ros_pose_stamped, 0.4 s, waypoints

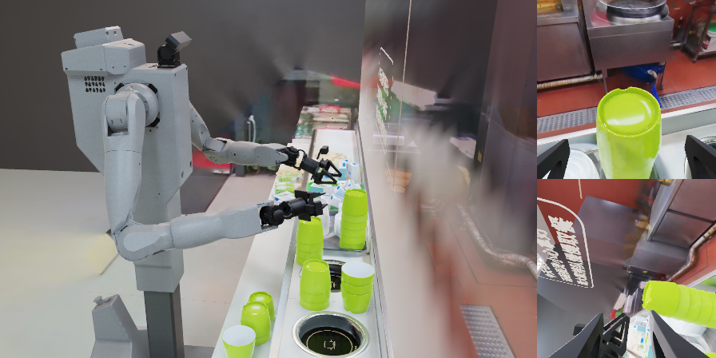R 658 -172 336, 78 62 4, 18 -17 -97, 36. L 711 156 297, 92 -22 -33, -24 -97 -2, 89. Base. Camera 644 -1770 989, -10 93 -34, 99 11 0
right_pose: {position: {x: 0.6580, y: -0.1715, z: 0.3357}, orientation: {x: -0.657, y: 0.223, z: -0.391, w: 0.605}}
right_gripper: {position: 0.0359}
left_pose: {position: {x: 0.7113, y: 0.1564, z: 0.2974}, orientation: {x: 0.810, y: -0.106, z: 0.573, w: 0.064}}
left_gripper: {position: 0.0893}
base: {forward: 0.0000, left: 0.0000, turn_left: 0.000}

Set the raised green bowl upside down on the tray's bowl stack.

right_pose: {position: {x: 0.6579, y: -0.1715, z: 0.3359}, orientation: {x: -0.657, y: 0.223, z: -0.391, w: 0.605}}
right_gripper: {position: 0.0362}
left_pose: {position: {x: 0.6937, y: 0.1579, z: 0.2969}, orientation: {x: 0.811, y: -0.110, z: 0.571, w: 0.063}}
left_gripper: {position: 0.0900}
base: {forward: -0.0001, left: 0.0000, turn_left: 0.000}
